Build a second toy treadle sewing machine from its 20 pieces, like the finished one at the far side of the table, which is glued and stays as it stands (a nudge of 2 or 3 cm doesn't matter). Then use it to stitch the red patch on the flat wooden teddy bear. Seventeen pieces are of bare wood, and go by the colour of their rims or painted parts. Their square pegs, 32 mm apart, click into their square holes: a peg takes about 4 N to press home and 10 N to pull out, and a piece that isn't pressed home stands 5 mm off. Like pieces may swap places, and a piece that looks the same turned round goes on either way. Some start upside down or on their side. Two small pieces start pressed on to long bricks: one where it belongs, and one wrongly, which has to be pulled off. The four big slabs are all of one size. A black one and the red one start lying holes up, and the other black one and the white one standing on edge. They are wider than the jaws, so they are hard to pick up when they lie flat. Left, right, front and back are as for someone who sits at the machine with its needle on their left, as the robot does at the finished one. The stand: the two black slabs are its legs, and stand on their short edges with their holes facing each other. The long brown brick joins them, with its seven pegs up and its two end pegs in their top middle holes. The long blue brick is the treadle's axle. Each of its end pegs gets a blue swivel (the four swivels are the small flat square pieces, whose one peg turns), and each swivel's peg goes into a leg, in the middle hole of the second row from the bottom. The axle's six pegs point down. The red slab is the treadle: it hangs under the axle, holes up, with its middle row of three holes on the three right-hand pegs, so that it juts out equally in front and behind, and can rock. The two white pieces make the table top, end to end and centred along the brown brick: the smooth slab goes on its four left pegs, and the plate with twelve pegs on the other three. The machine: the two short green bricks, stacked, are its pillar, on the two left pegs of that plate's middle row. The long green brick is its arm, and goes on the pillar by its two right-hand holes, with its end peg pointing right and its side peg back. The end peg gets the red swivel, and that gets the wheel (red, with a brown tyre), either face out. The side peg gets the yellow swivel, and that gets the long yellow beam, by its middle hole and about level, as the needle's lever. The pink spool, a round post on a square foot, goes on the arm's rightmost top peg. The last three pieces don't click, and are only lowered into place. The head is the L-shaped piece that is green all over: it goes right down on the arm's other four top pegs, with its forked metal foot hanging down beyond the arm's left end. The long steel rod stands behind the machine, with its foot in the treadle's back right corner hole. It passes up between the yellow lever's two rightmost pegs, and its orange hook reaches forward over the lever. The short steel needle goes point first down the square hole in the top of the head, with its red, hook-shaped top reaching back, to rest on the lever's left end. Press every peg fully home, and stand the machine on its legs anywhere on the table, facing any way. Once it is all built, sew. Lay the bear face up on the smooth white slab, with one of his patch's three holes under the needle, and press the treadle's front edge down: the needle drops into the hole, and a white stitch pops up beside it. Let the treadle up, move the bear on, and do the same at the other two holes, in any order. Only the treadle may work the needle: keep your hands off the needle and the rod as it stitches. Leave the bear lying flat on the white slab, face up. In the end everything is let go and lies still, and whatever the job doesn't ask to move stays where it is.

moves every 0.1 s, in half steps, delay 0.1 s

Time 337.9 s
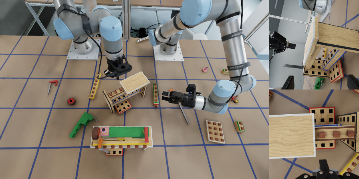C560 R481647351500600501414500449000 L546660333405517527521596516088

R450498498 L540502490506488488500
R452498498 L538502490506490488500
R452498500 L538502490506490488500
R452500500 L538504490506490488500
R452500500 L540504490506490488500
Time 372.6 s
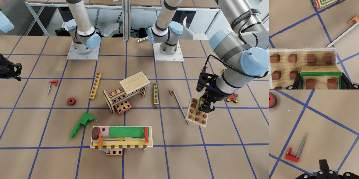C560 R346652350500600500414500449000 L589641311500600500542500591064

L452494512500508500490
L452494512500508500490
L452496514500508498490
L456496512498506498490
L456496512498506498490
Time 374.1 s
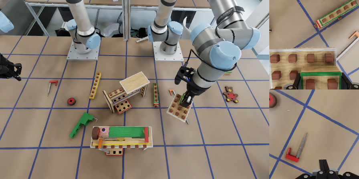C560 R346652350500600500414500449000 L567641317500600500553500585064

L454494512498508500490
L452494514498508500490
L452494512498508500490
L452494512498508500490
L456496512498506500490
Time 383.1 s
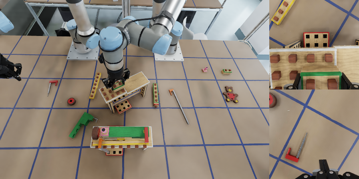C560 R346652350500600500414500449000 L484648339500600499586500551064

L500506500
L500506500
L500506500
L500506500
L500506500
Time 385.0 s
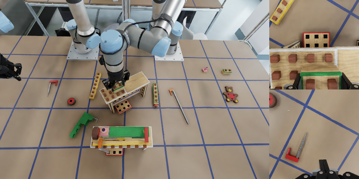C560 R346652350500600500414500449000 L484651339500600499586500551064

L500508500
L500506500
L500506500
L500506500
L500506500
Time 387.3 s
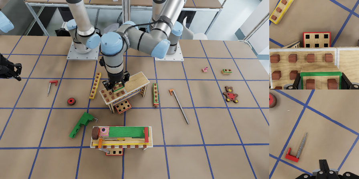C560 R346652350500600500414500449000 L484653339500600499586501551064

L500500500500500500524
L500500500500500500524
L500500500500500500524
L500500500500500500522
L500500500500500500506
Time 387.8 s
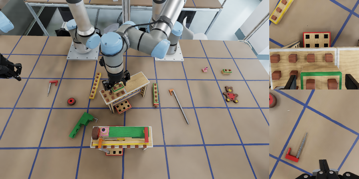C560 R346652350500600500414500449000 L484653339500600499586501551088

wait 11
L500478500
L500456500
L524432508500492500500
L548412516498486500500
L558426520498482500500
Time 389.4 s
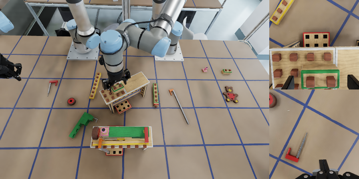C560 R346652350500600500414500449000 L485648340500600499585500552088

L562448520498480500500
L558472520500482500500
L554486518500482500500
L552494516500482500500
L550498516500484500500
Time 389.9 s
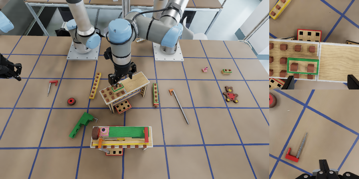C560 R346652350500600500414500449000 L493643343500600499580500560088

L550500514500484500500
L544500512500486500500
L544500512498484502500
L544502514498484502500
L544502514498484502500
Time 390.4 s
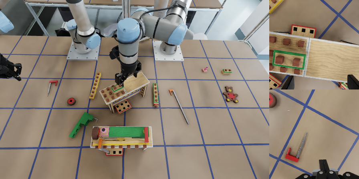C560 R346652350500600500414500449000 L500643345500600499575500566088

L546504514500484500500
L546504514500484500500
L548504514500484500500
L548504514500484500500
L544504514500484500500
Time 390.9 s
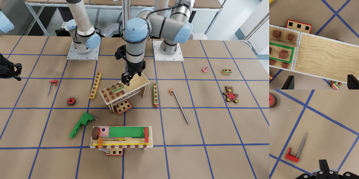C560 R346652350500600500414500449000 L506644347500600499570500572088

L544504514498484500500
L544504514498484500500
L546506514498484500500
L548506514500484500500
L548506514500484500500
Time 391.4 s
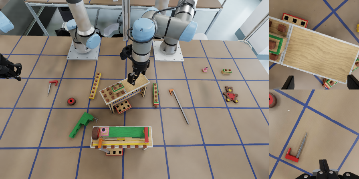C560 R346652350500600500414500449000 L513645349500600499563501577088

L548506514500484500500
L548506514500484500500
L542504514498486500500
L542504514498486500500
L544504514498484500500
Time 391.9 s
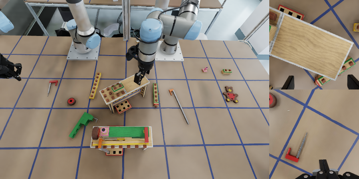C560 R346652350500600500414500449000 L520647351500600499557500582088

L546504514500484500500
L548506514500484500500
L548506514500484500500
L548506514500484500500
L548506514498484500500
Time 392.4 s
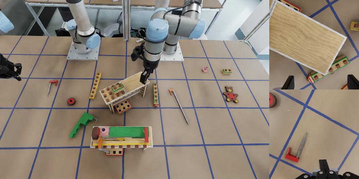C560 R346652350500600500414500449000 L526648353501600499550500586088

L544504514498484500500
L544504514498484500500
L544504514500484500500
L546506514500484500500
L546506514500484500500
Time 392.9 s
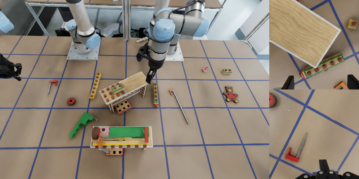C560 R346652350500600500414500449000 L533649356501600499543500590088

L546506514500484500500
L548506514498484502500
L548506514498484502500
L542504514498486502500
L542504514500484500500
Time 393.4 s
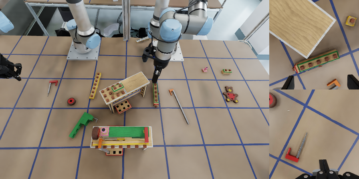C560 R346652350500600500414500449000 L540650358500600499535501594088

L542506514500484500500
L544506514500484500500
L546506514500484500500
L548506514500484500500
L548506516500484500500
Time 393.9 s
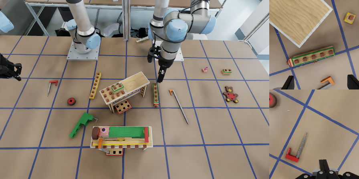C560 R346652350500600500414500449000 L546651360500600499528500596088

L548506516498484500500
L544506514498486500500
L542506514498484500500
L544506514500484500500
L544506514500484500500
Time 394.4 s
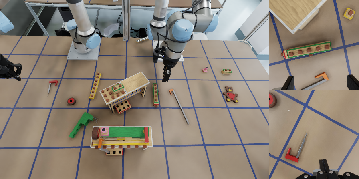C560 R346652350500600500414500449000 L553653362500600499520501598088

L546506514500484500500
L546506514500484500500
L548506514500484500500
L548506516498484500500
L542506514498484500500
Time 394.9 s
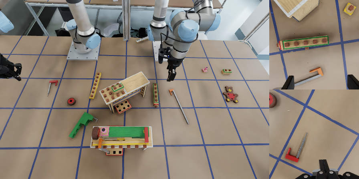C560 R346652350500600500414500449000 L560654364501600500512500599088

L542506514498484500500
L542506514500484500500
L544506514500484500500
L546506514500484500500
L548506516500484500500
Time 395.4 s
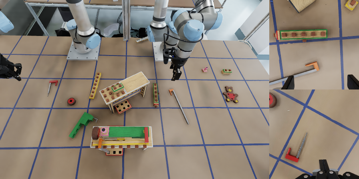C560 R346652350500600500414500449000 L566655366501600499505501600088

L548506516500484500500
L548506516500484500500
L542506514498486500500
L542506514498486500500
L542506514498484500500
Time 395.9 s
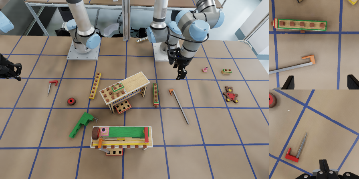C560 R346652350500600500414500449000 L573656369501600499496501600088

L544506514500484500500
L546506514500484500500
L546506514500484500500
L548506514500484500500
L548506516500484500500
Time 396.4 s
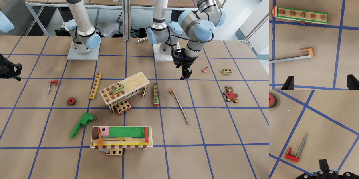C560 R346652350500600500414500449000 L579657370501600500489501599088

L542506514498484500500
L542506514498484500500
L542506514498484500500
L544506514500484500500
L546508514500484500500
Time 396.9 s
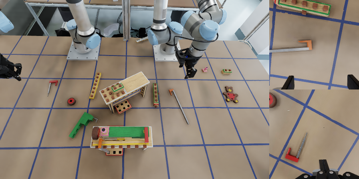C560 R346652350500600500414500449000 L586659372501600499481501598088

L548508514500484500500
L548508516500484500500
L548506516500484500500
L542506514500486500500
L542506514498486500500
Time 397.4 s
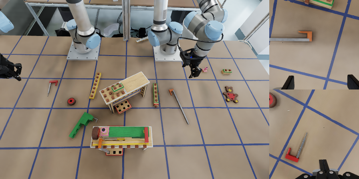C560 R346652350500600500414500449000 L593660375501600500472500596088

L542506514498486500500
L544506514498484500500
L546506514500484500500
L548506514500484500500
L548506516500484500500
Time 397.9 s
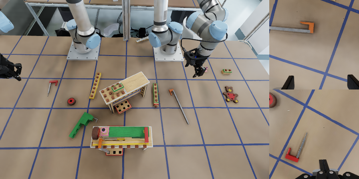C560 R346652350500600500414500449000 L600661377501600499465501594088

L548508516500484500500
L542506514500484500500
L542506514500484500500
L542506514500484500500
L544506514500484500500
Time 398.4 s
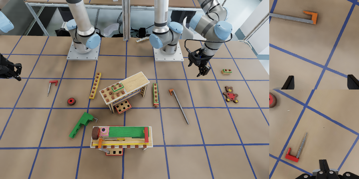C560 R346652350500600500414500449000 L606662379500600500457500590088

L546508514498484500500
L546508516498484500500
L548508516500484500500
L548508516500484500500
L542506514500486500500
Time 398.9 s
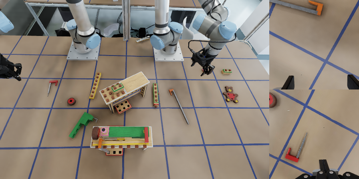C560 R346652350500600500414500449000 L613664381500600499450501587088

L542508514500486500500
L542508514500486500500
L544508514500484500500
L546508516500484500500
L548508516500484500500
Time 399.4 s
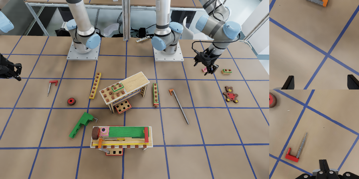C560 R346652350500600500414500449000 L619665383500600500444501583088

L548508516500484500500
L548508516500482500500
L542508514500484500500
L542508514500484500500
L542508514500484500500
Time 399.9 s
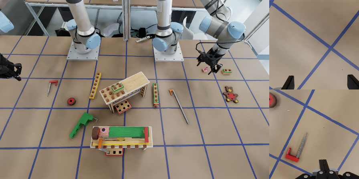C560 R346652350500600500414500449000 L626666385500600500437500578088

L544508516500484500500
L546508516500484500500
L548508516500484500500
L548508516500484500500
L548506514500484500500
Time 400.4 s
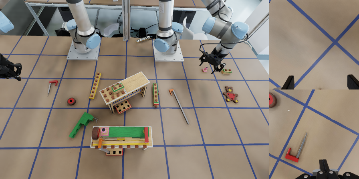C560 R346652350500600500414500449000 L633667388500600500431500572088

L544506512498486500500
L544506512498486500500
L544506514498484500500
L546506514500484500500
L548506514500484498500
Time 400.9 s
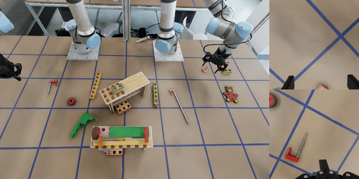C560 R346652350500600500414500449000 L639669390500600500426500567088

L548506514500484498500
L550506516500484498500
L550506516500484500500
L544506514500484500500
L544506514500484500500
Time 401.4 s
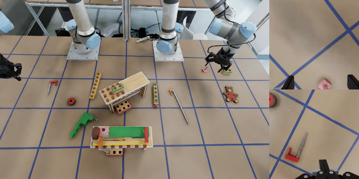C560 R346652350500600500414500449000 L646670392500600500420500560088

L544506514500484500500
L546506514500484500500
L548506514500484500500
L548506516500484500500
L550506516500484500500
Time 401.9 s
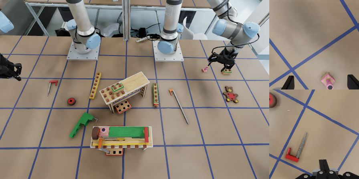C560 R346652350500600500414500449000 L653671394500600500416500554088

L550506516500484500500
L544506514500486500500
L544506514500484498500
L544506514500484498500
L546506514500484498500
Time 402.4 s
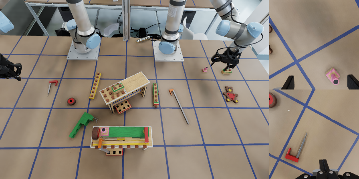C560 R346652350500600500414500449000 L659672396500600500412500547088

L548506516500484500500
L550506516500484500500
L550508516500484500500
L550508516500484500500
L544506514500486500500
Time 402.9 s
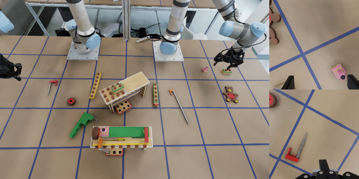C560 R346652350500600500414500449000 L666673398500600500408500539088

L544506514500484500500
L544506514500484500500
L546506514498484500500
L548506516498484500500
L548506516498484498500
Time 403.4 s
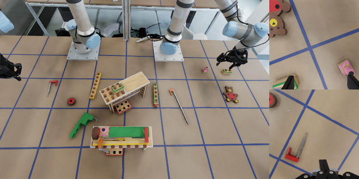C560 R346652350500600500414500449000 L673675400500600500405500532088

L548506516500484498500
L550506516500484498500
L544506514500486500500
L544506514500484500500
L544508516500484500500
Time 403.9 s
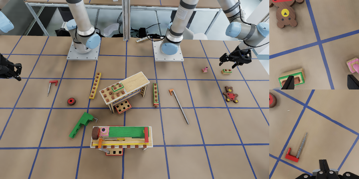C560 R346652350500600500414500449000 L679676402500600500403500525088

L546508516500484500500
L548508516500484500500
L550508516500484500500
L548508516500484500500
L546508514500484500500
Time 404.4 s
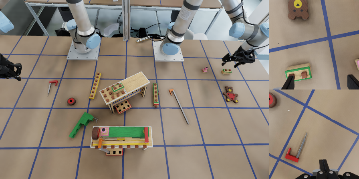C560 R346652350500600500414500449000 L686677405500600500401500517088

L544508514500486500500
L534506510500488500500
L528508510500490500500
L524512508500492498500
L522514508500492498500
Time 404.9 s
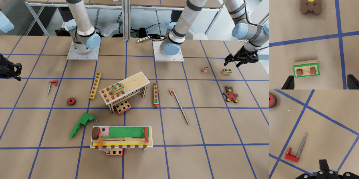C560 R346652350500600500414500449000 L691678406500600500401500511088

L522516508500494498500
L520516508500494500500
L518514506
L518514506500494500500
L516512506
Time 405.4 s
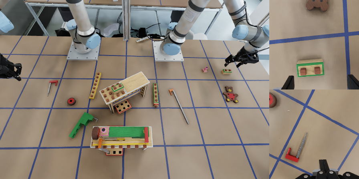C560 R346652350500600500414500449000 L694681407500600500400500507088

L514512504
L514510504
L512508504500496500500
L512508504
L510506504
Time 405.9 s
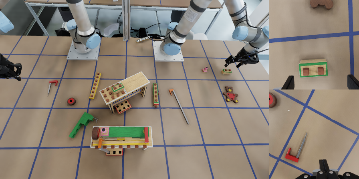C560 R346652350500600500414500449000 L695683408500600500400500506088

L510506504
L508506504
L508504504500496498500
L508504502
L508504502
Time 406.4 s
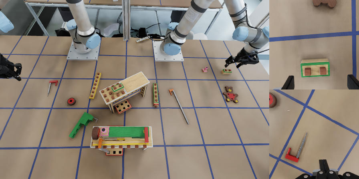C560 R346652350500600500414500449000 L697684408500600500400500504088

L508506504
L506506504
L506506504
L506506504500498500500
L506506504
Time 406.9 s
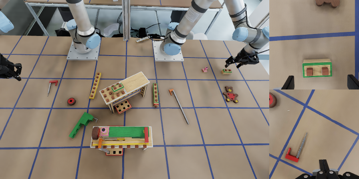C560 R346652350500600500414500449000 L697685408501600500400501503088

L506504504
L506502502
L504500502
L504500502
hold
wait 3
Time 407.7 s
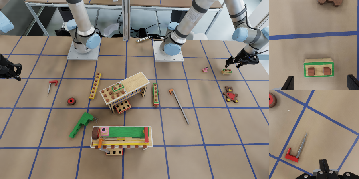C560 R346652350500600500414500449000 L698685409501600500400501503088

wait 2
L500510500500498500500
L502520500500496502500
L502528502
L500530502500494502500
L500530502
L500530500
L498530500
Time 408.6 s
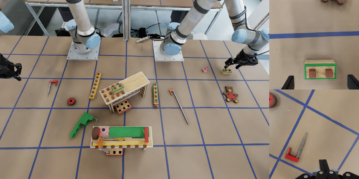C560 R346652350500600500414500449000 L699689409500600500400500500088

L498528500
L498526500
L498524500
L498522500
L498520500
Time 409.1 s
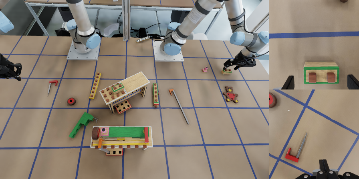C560 R346652350500600500414500449000 L699693409500600500400500500088

L498518500
L498516500
L498514500
L498512500
L498512500
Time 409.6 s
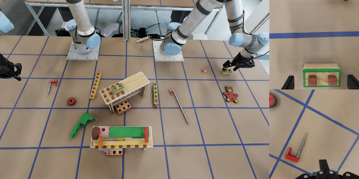C560 R346652350500600500414500449000 L699695409500600500400500500088

L498512500
L498512500
L498510500
L498510500
L496510500
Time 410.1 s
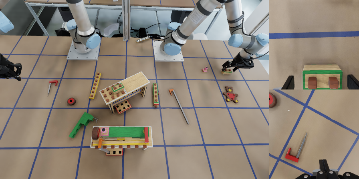C560 R346652350500600500414500449000 L699696409500600500400500500088

L496510500
L496510500
L498510500
L498510500
L498510500
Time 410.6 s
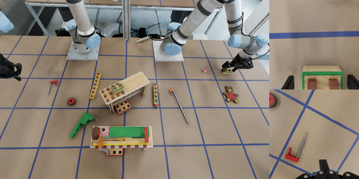C560 R346652350500600500414500449000 L699698409500600500400500500088

L498508500
L498506500
L498504500
L498504500500500500460
L498502500500500500460
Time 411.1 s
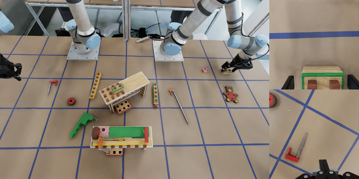C560 R346652350500600500414500449000 L699699409500600500400500500088

L498502500500500500460
hold
L500500498500500500460
L500500498500500500460
L498496500500500500460
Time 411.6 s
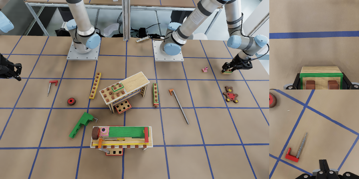C560 R346652350500600500414500449000 L699699409500600500400500500064

L498496500500500500460
L498496500
L498496500
hold
hold
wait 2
